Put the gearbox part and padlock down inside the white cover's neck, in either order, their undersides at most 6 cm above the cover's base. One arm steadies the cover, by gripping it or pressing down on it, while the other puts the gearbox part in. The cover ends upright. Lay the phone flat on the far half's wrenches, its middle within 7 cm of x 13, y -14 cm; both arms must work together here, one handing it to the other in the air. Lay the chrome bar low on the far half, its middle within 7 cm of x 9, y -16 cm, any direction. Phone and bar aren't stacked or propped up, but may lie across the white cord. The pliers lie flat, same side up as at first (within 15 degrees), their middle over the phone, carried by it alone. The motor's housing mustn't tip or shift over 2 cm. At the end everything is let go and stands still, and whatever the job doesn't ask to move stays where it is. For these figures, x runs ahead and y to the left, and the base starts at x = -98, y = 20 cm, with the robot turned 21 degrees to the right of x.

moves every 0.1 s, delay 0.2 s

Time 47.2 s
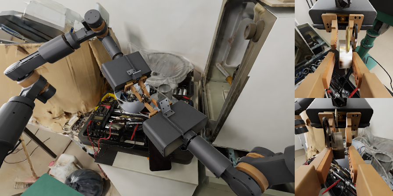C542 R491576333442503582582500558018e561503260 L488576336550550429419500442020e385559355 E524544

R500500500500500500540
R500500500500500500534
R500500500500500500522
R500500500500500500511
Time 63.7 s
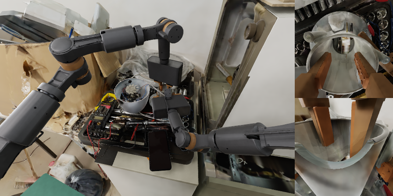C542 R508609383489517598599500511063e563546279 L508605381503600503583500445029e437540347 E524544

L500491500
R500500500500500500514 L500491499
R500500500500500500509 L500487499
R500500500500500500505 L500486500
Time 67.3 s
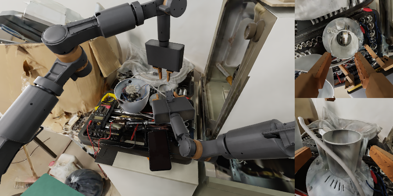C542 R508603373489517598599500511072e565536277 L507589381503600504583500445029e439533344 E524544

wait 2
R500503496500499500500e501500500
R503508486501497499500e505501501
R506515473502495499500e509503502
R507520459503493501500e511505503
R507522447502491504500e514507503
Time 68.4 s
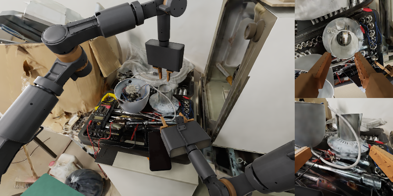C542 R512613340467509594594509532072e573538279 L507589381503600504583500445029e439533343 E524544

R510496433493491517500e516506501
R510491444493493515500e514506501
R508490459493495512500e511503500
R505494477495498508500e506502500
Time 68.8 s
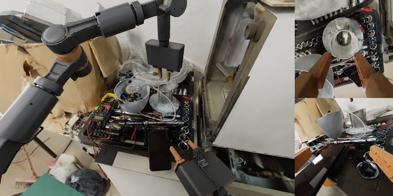C542 R517611310451507587583535544072e580541280 L507589381503600504583500445029e439533343 E524544

R502498492499500503500e502502500
hold
hold
hold
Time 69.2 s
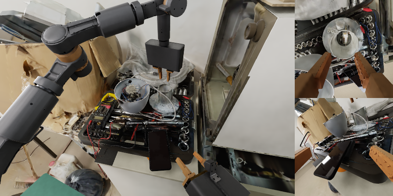C542 R518609304449507586579543544072e582543280 L507589381503600504583500445029e439533343 E524544

hold
R498502499498500503500e503503501
R493506496493499513500e508515502
R488510493488500524500e515531503
R485514492484501531500e519545503
R485517491481501536500e521553500
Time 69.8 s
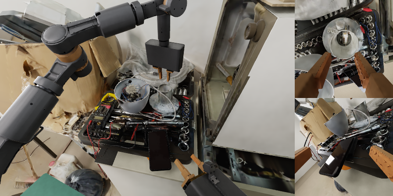C542 R515612302447506585569561539072e585551281 L507589381503600504583500445029e439533343 E524544

R488518490480502538500e521558496
R491517491481503536500e519557492
R494516492484503531500e516550489
R497514494488503524500e511541489
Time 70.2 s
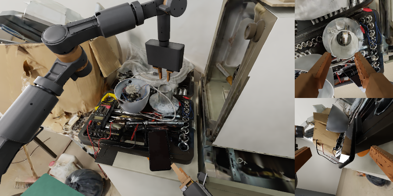C542 R509618298447501585523596513072e593571280 L507589381503600504583500445029e439533344 E524543

R499509496493502513500e507524492
R500503499497501504500e503508497
hold
hold
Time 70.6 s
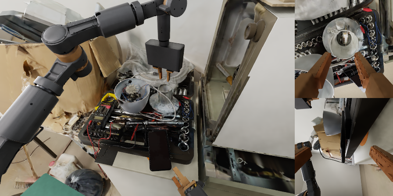C542 R508622297449500586501600501072e597584277 L508589381503600504583500445029e439533344 E524543

hold
hold
R497501505500500500462
R494501510500500500462
R493500511500500500471
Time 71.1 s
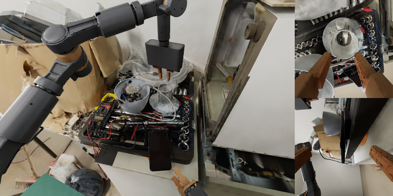C542 R508622297450500586501600500063e597584277 L508589381503600504583500445029e439533344 E524543

R493500511500500500483
R496500506501500501494
R496500505
R494501508
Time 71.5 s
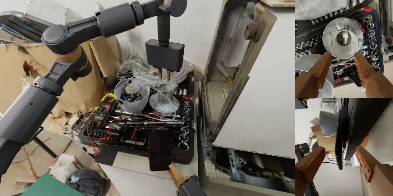C542 R506623301450500586500600500036e596583277 L508589381503600504583500445029e439533344 E524543

R495500507
R497499504
R498499504
R498500504
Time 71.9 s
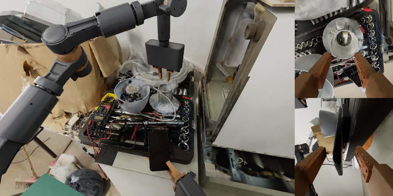C542 R504623304450499586500600501035e595583277 L508589381503600504583500445029e439533344 E524543

R498500503
R499500502
hold
R500500500500500500465
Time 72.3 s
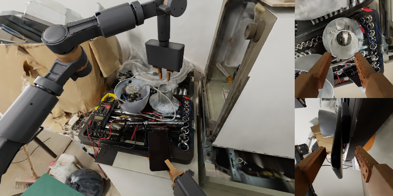C542 R503623305450499586500600500035e595583278 L508589381503600504583500445029e439533344 E524543

R500500500500500500465
R500500500500500500475
R500500500500500500486
R500500500499500499492
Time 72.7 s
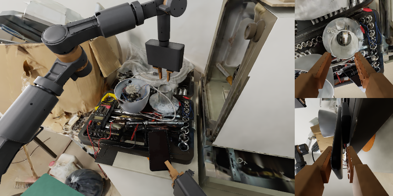C542 R503623305450499586499600501009e595583278 L508589381503600504583500445029e439533344 E524543

R500500500499500500492
R500500500500500500492
R500494500
R500488500
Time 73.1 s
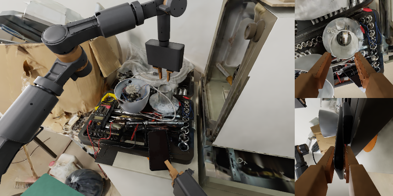C542 R503623305450500586500600500009e595582278 L508589381503600504583500445029e439533343 E524543

R500489500
R500488500
R500486500
R500489500
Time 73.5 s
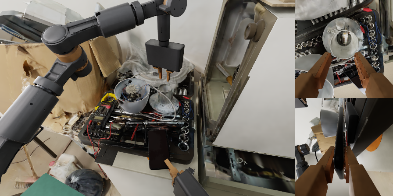C542 R503619305450501586500600500009e595579278 L507589381503600504583500445029e439533343 E524544

R500495500
hold
hold
hold
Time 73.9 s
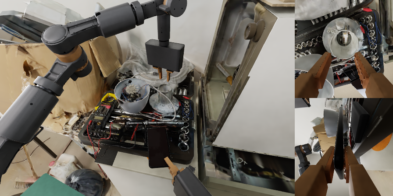C542 R503616305450500586500600500009e598575279 L507589381503600504583500445029e439533343 E524544

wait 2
R508490503500500502492e509493500
R526463508501501507492e529475499
R543432510502502513492e547455495
R548411507504501516492e554444489
R543411501505501515492e550445483
R529438498504501510492e532463486
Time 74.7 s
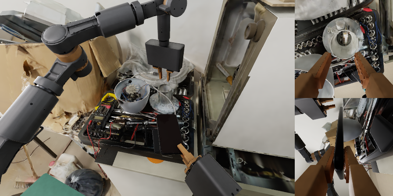C542 R517589308451489586483598503009e610563277 L507589381503600504583500445029e439533344 E524544

R512476499501500503492e513485493
R502496500
hold
hold
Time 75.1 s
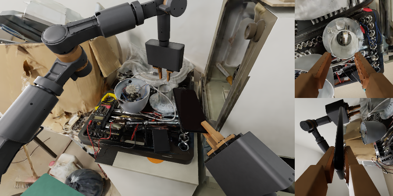C542 R524574308453483586475597505009e621551273 L507589381503600504583500445029e439533344 E524544

hold
L500501499500502499500e497501502
L499502497500507498500e490502506
L497502493499513497500e482504510
L496501490500519495500e473506514
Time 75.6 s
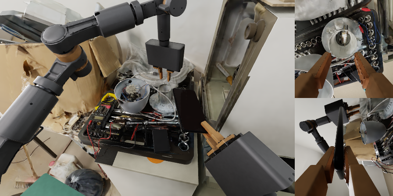C542 R524574308453483586475597505009e621551273 L508589380504600504581499441029e436533345 E524544

L495499487502524493500e465507516
L493495485504526491500e460509516
L492489483506527489500e457511515
L491485481508527488500e456512513
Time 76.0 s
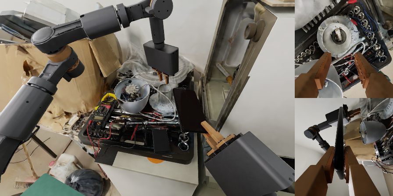C542 R524574308453483586475597505009e621551273 L506588375515599503555494417029e424536350 E524544

L489482481510526488500e457513510
L489481483510523489500e462512507
L489481484510518490500e467510505
L491485488508513492500e474508503
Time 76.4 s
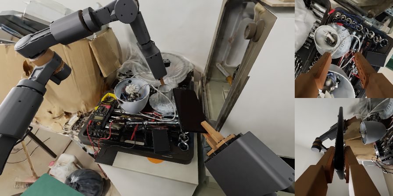C542 R524574308453483586475597505009e621551273 L502581367534594507518501402029e407540354 E524544

L494491493505508495500e484505501
L497497497502503498500e493502500
hold
hold
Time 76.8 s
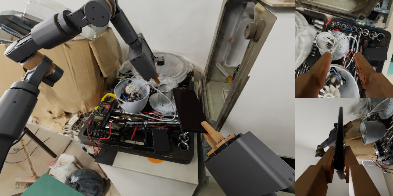C542 R524574308453483586475597505009e621551273 L500577363542590510505509401029e399543355 E524544

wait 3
L500500499501502499500e497502500
L499500495504507496500e491510501
L498499490509512492500e482519502
L496498485513516489500e474527502
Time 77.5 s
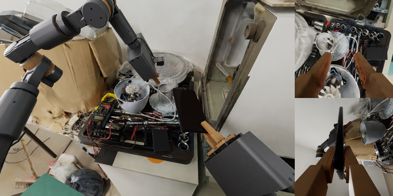C542 R524574308453483586475597505009e621551273 L500576362545589511500512401029e396546355 E524544

L492495480517520487500e468532500
L488490475520521485500e463534496
L485485469522520484500e461534493
L482482467523519485500e462532490
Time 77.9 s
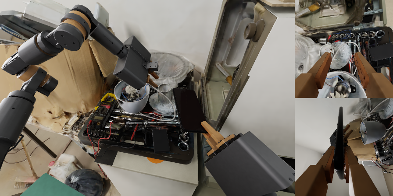C542 R524574308453483586475597505009e621551273 L497573354565574516478539411029e384557355 E524544

L480482467522517486500e465529488
L481483469520513488500e469524488
L484488474516509491500e477517489
L490493484510506495500e485510493
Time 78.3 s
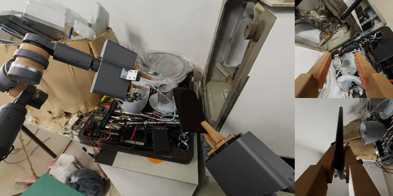C542 R524574308453483586475597505009e621551274 L490565340583552519470571437029e371568351 E524544

L495498493503502498500e494504497
L499499498
hold
hold
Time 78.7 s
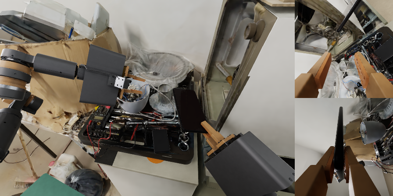C542 R524574308453483586475597505009e621551273 L487563336586546519470578445029e366572349 E524544

hold
L505502496504503500500e502502500
L518507487512511498500e507509501
L530513473520519495500e512519501
L534517459525523493500e517525500
L530516450525524491500e518527499
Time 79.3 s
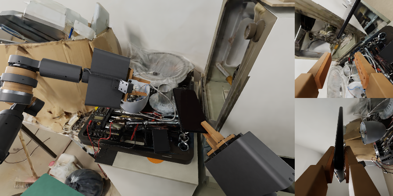C542 R524574308453483586475597505009e621551273 L495565331591540513467588465029e369576349 E524544

L522512451521521491500e514524497
L511509466513514494500e509515498
L503504486504505498500e503506499
L500502498
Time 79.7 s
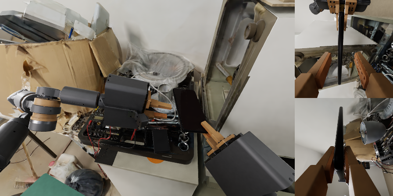C542 R524574308453483586475597505009e621551273 L505570312596527495473596505029e374584348 E524544

hold
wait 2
L506500499501500500505
L512500499501500500505
L513500498
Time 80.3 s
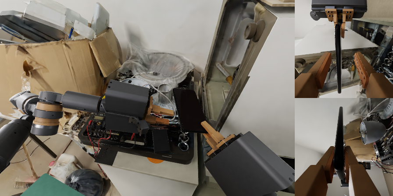C542 R524574308453483586475597505009e621551273 L506570311596527495473596506032e376585349 E524544

L513500498
L513500498
L513500498
L509501499
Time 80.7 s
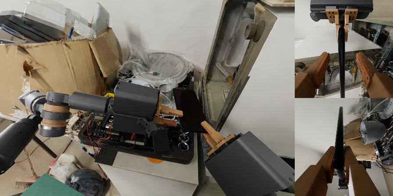C542 R524574308453483586475597505009e621551273 L511570310596527495473596506034e383586350 E524544

L505501499
L504501499
L504501500
L502501500
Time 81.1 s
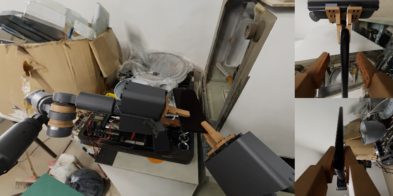C542 R524574308453483586475597505009e621551273 L514570310596527494474596507034e386586351 E524544

hold
L500500500499500500467
L501500500500500500467
L500500500500500500476
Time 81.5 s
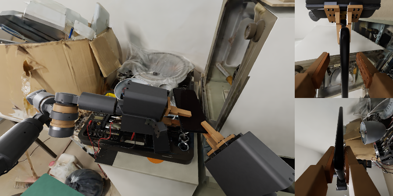C542 R524574308453483586475597505009e621551273 L515571310596527495474596506024e387587351 E524544

L500500500500500500488
L500500500500500500493
L500500500500501500493
L500500500500500500493
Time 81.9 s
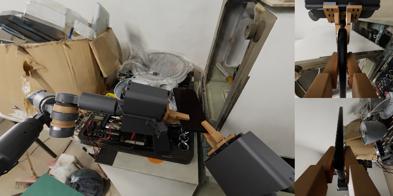C542 R525573308453482586474596505009e621551273 L515571310596527495473596506008e387587351 E524544

R500501500500500500540
R500500500501500500540
R500500500500500501534
R501501500499500500522
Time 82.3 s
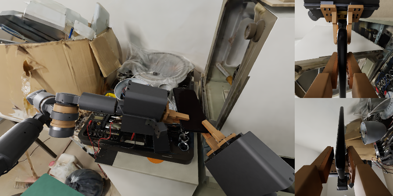C542 R524573307453482586474596506027e621551273 L515571310596527495473596505008e387587351 E524544

R500500500500500500511
hold
hold
hold
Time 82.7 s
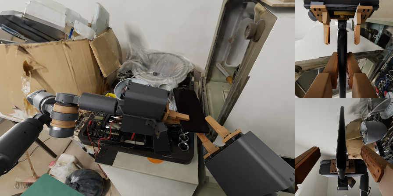C542 R525573308453482586474596506049e622550273 L515571310596527494473596505008e387586351 E524544

R504497498 L496498500
R507494496 L493496501
R508494496 L493495501
R507495497 L493495501
R504497498 L496497501
R504497498 L497498501
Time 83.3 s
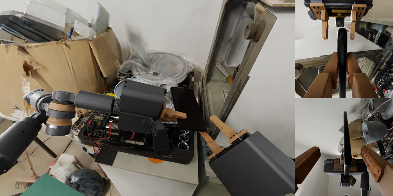C542 R527571306453482586474596506049e624549272 L513569310596527495473596505009e385585351 E524544

R505496497 L495497500
R505496497 L495497500
R504496498 L496497501
R504496498 L496497501
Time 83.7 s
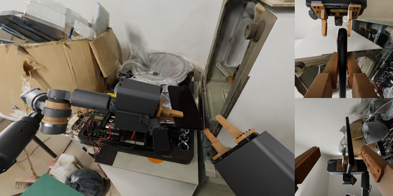C542 R529569305453482586474596506049e626547271 L511568310596527495473596505009e383584351 E524544

R504497498 L496497500
R503498499 L497498500
R502499499 L498499501
L498499501
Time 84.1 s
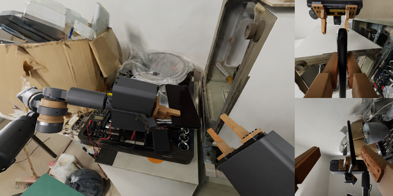C542 R531568304453482586474596506049e627546270 L509567311596527495473596505009e381583351 E524544

L497498500
L497498500
L498498500
L498499500
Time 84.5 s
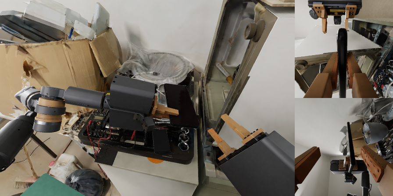C542 R531568304453482586474596506049e628546270 L508567311596527495473596505009e380582351 E524544

L498499500
L498499500
L498499501
L498498501
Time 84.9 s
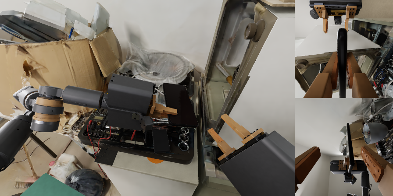C542 R531568304453482586474596506049e628546270 L507566311596527495473596505009e379582351 E524544

L498498500
L498499500
L498499500
L498498500
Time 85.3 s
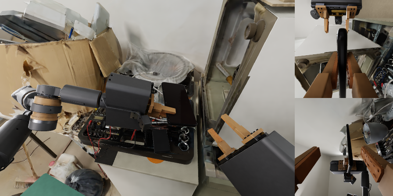C542 R531568304453482586474596506049e628546270 L506566311596527495473596505009e378581350 E524544

L498498500
hold
hold
hold
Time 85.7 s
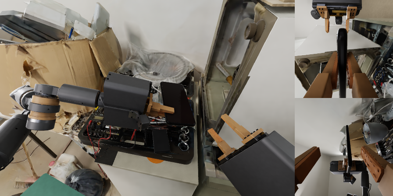C542 R531568304453482586474596506049e628546270 L506565311596527495473596505009e377580350 E524544

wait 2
L502505521503496502493e495496500
L504517574510486508493e486487499
L495526633517475515493e477477498
L471526669519468519493e471471496
L475513601510481511493e482483496
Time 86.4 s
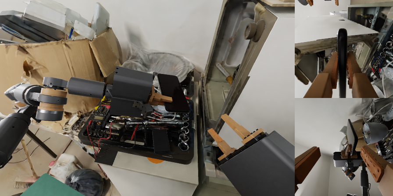C542 R531568304453482586474596506049e628546270 L505572341591538518459590513008e372576350 E524544

L460508593509482511493e483485495
L437510619512477517493e479481493
L444504588508482512493e483486494
L478499530503493504493e493495497
